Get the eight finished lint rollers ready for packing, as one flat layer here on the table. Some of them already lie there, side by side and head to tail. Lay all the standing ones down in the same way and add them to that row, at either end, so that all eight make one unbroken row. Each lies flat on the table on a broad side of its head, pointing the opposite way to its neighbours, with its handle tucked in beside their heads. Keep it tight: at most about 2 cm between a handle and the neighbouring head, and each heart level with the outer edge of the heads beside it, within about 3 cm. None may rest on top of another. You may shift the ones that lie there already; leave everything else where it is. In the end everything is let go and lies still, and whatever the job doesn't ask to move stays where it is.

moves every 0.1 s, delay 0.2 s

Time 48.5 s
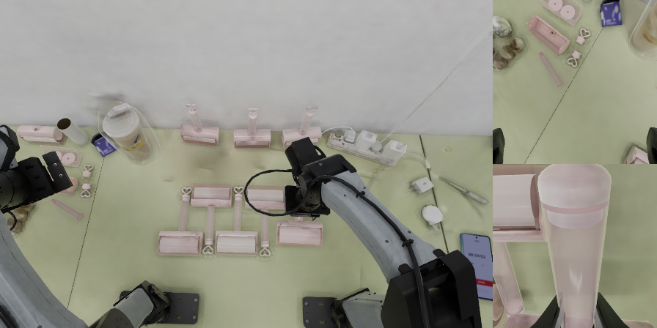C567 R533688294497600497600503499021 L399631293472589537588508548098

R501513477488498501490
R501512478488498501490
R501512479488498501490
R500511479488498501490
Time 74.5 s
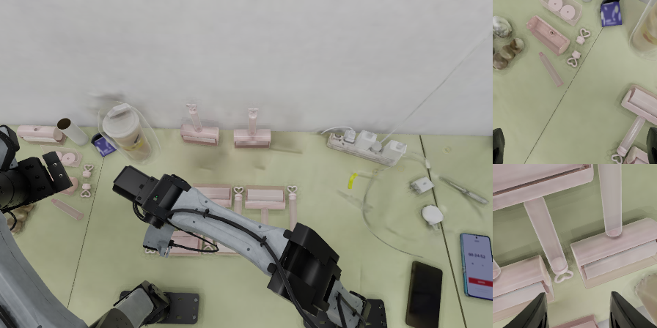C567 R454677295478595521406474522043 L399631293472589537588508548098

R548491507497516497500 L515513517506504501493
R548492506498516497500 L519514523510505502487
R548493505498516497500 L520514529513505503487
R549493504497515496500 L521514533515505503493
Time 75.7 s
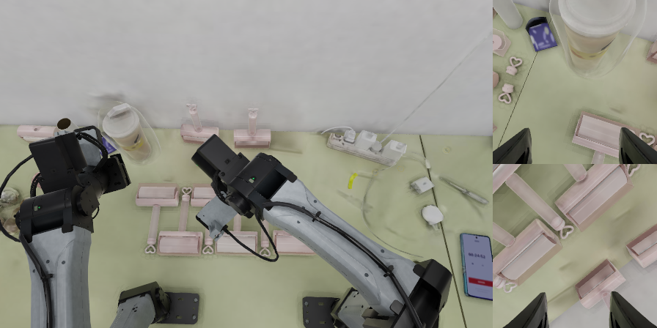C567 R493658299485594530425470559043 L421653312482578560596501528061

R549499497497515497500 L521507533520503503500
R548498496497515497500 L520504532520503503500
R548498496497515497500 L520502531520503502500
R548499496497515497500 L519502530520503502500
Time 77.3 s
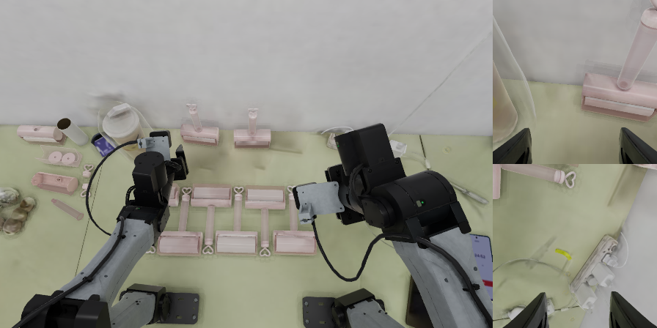C567 R545642296502592540475462589043 L447674335496546589600498506061

R540499486497514500500 L516500516515504501500
R535501488497513500500 L515496515516504501500
R535500488497513501500 L516495514517504502500
R536498488499513501500 L517495513517504502500
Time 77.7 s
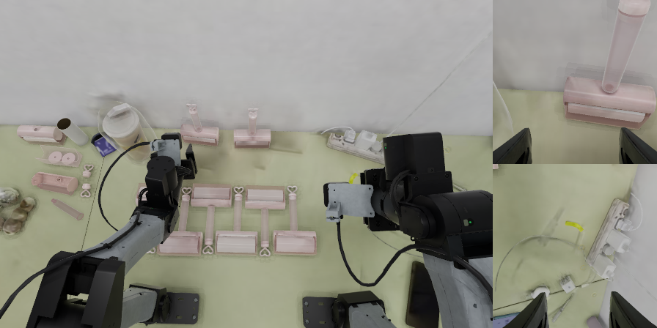C567 R560639292510590542493459591043 L452680339500540592600498501061

R533497489499512501500 L515494512516503501500
R532495489500512501500 L514493510516503501500
R533494489500513501500 L514492509517503501500
R530496491500512502500 L512492507515503501500
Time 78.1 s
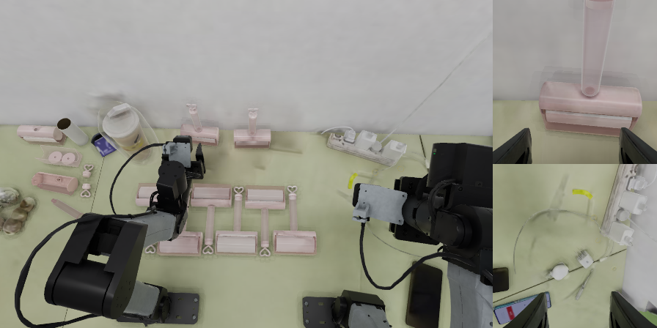C567 R572637287518590541510457590043 L458684342504531595600499496061

R529496491501511502500 L508490504512502501500
R526496492501510502500 L503486502510501500500
R525496492501510502500 L501486501508500500500
R519497496500506501500 L500492499505500500500
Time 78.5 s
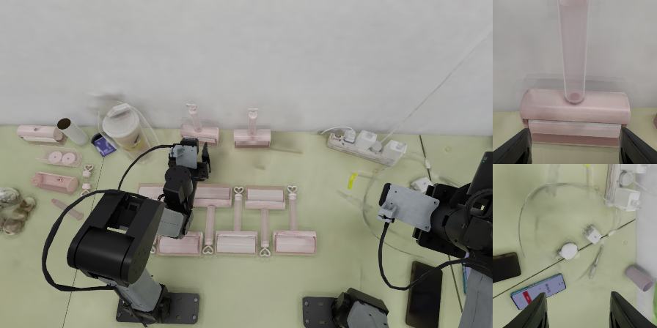C567 R583634282524589539526455585043 L461685344507522597600500493061

R516499498500504502500 L500497499
R514501499500503502500 L500499498
R513501499500504502500
R511502501499502502500
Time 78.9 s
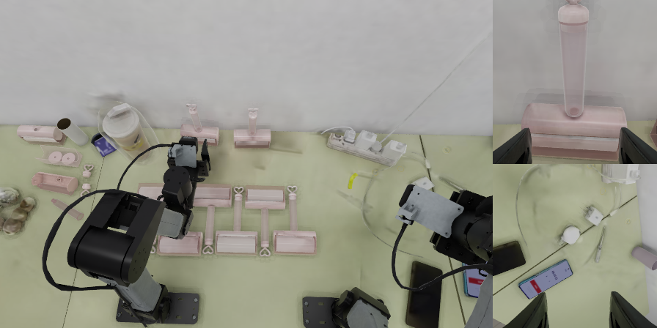C567 R589632278529587539535453581043 L461682345507518598600500493061

R510501502499502502500
R511501502499502502500
R511502502499502502500
R511503502499502502500
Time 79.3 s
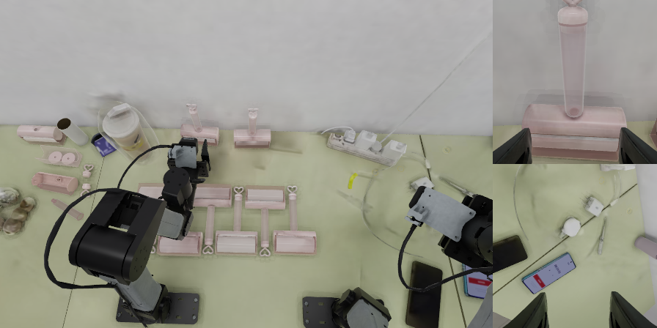C567 R592631276531587538539451578043 L461682345507517598600500493061

R508504503
R506504505
R504504506
R504504506
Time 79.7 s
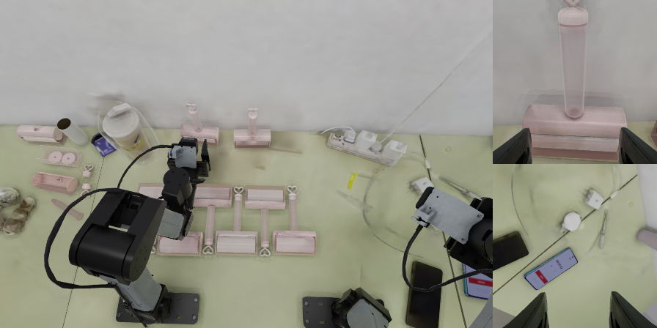C567 R594630275533587537542451576043 L461682345507516598600500493061

R504504506
R504503505
R503502504
R502501503
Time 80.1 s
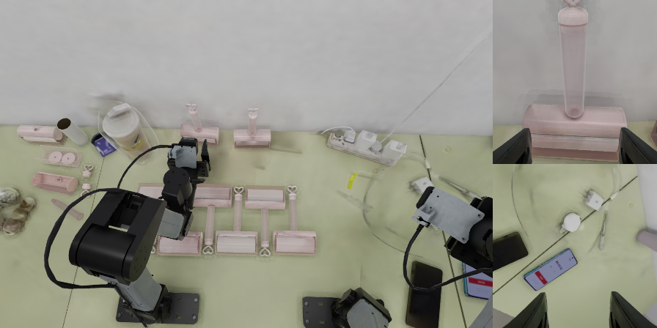C567 R595630275532587537542452577043 L461682345507516598600500493061

hold
hold
hold
L500502507
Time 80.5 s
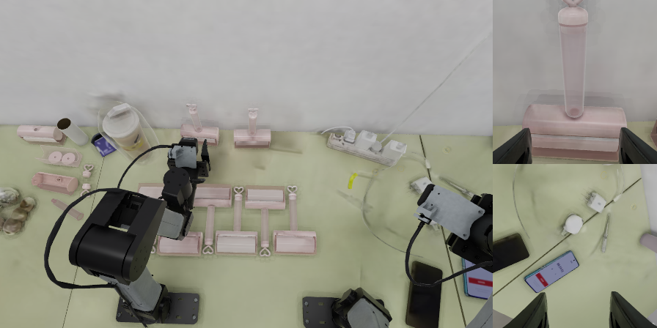C567 R595632276530588536542454578043 L461682345507516598600500493061

L501503514
L501503524
L501499532
L500497533
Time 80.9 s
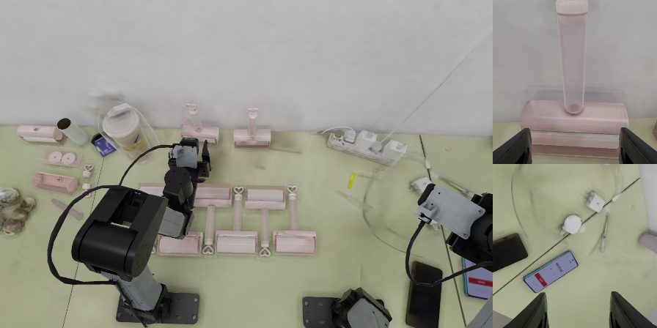C567 R596631277530588537542453578043 L462684346507518598600501493061

L499499532
L498500528
L499501525
L499500519
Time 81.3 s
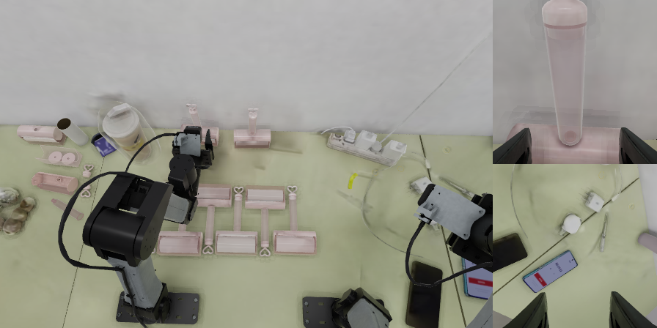C567 R595631277531588537542453577043 L463684355506517598600500493061

L499500516
L498499512
L498498510500501501495
L498497508501501501488
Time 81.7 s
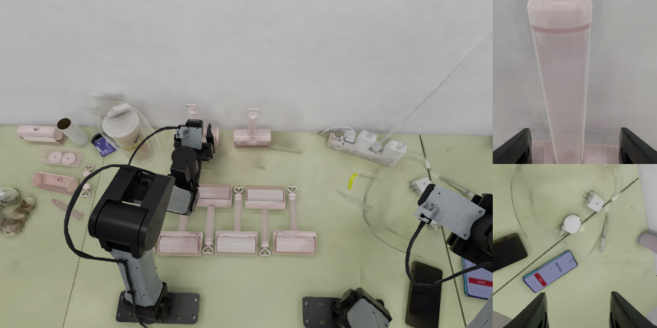C567 R595631277531588537542453577043 L463685360506518598600500493061

L498496507501500500490
L498495506501500500495
L498494506
L498494506
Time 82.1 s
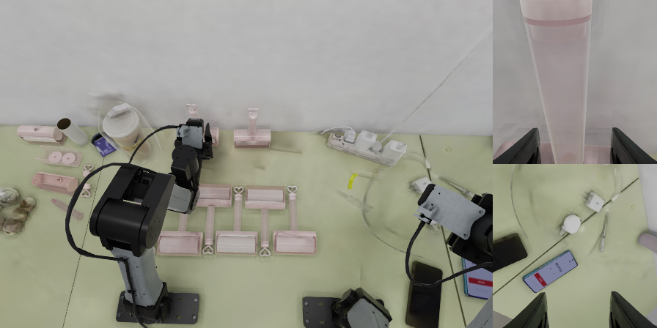C567 R595631277531588537542453577043 L463686360507518598600501493049

L498494505
L498497503501501500460
L500499501500501500460
L501499501500501500472
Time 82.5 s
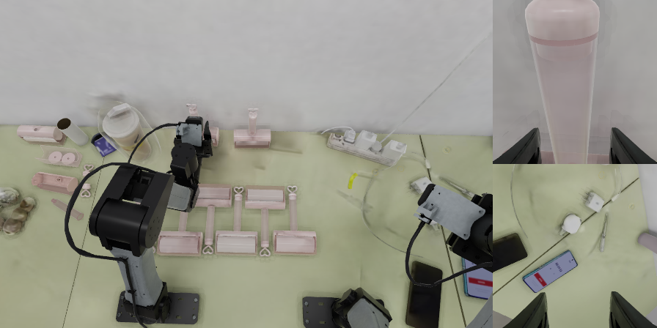C567 R595631277531588537542453577043 L463685362506517598600501494038

L501499500500500500481
L501499500500500500481
L501499500500500500481
L501493498
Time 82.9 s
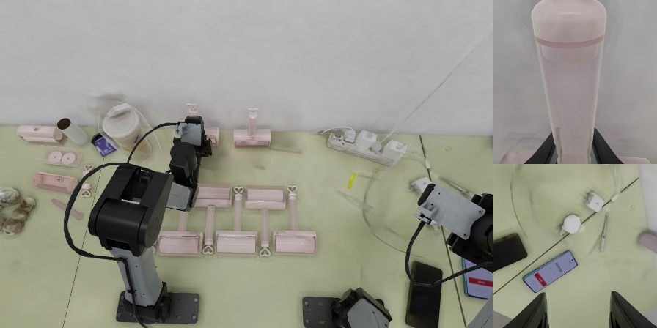C567 R595631277531588537542453577043 L463685362507517598600501493020

L500487495
L499476490
L499465485
L499468487
L499479491
L500495494
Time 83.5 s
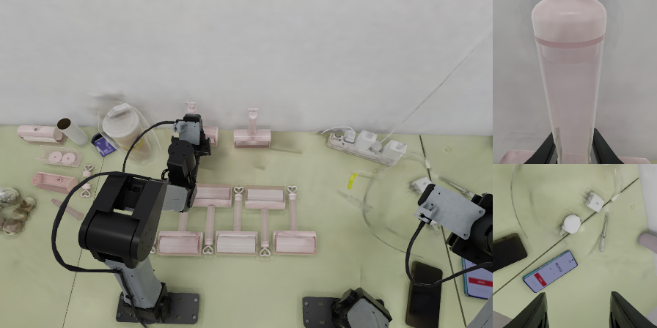C567 R595631277531588537542453577043 L462679360507519598600501493020

L500502495
L500500495
L500497496
L501496496
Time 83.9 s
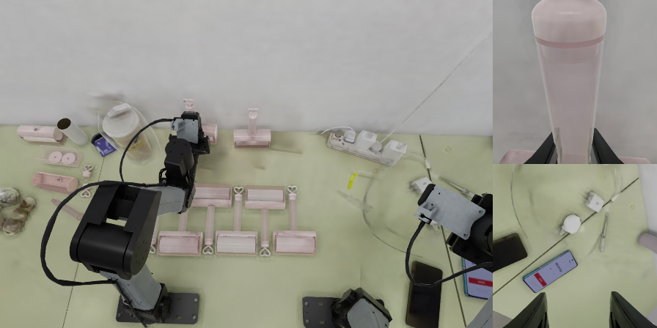C567 R595631277531588537542453577043 L462677359507518598600501493020

L501493498
L501492499503500499490
L500491500503500499490
L500492500503500499490
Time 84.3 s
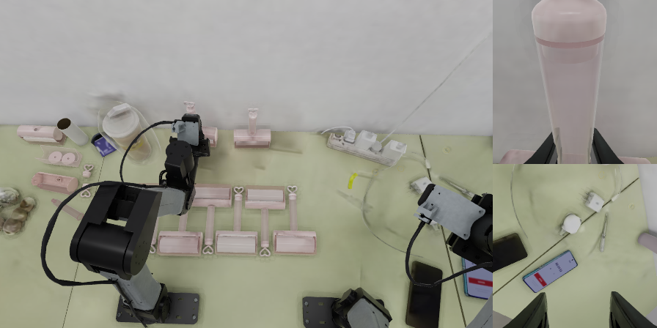C567 R595631277531588537542453577043 L462678358507520598600501493020

L500494501
L500497501
hold
hold
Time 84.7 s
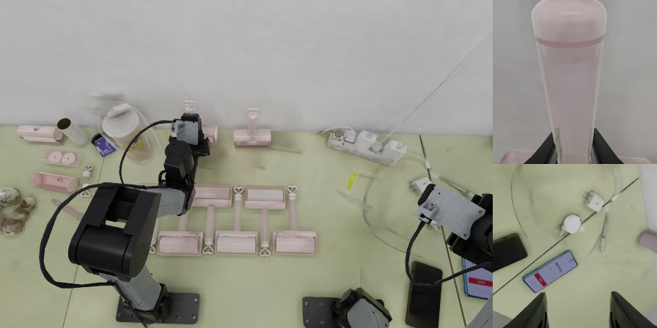C567 R595631277531588537542453577043 L462676358507518598600501493020

hold
hold
hold
hold
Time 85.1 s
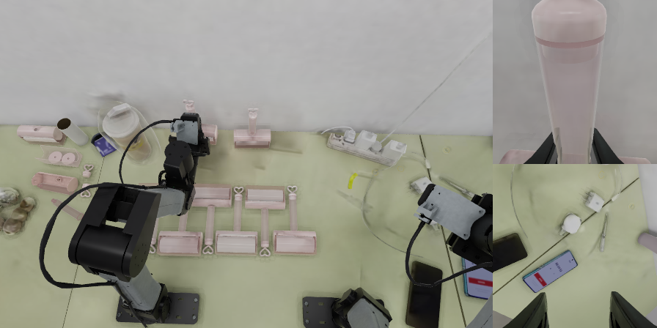C567 R595631277531588537542453578043 L462676358507517598600501493020

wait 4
L497501495495500501490
L494501491491500501490
L489499483485499502490
L485498478482499502490
L483501474478499503490
L481509472474499503490
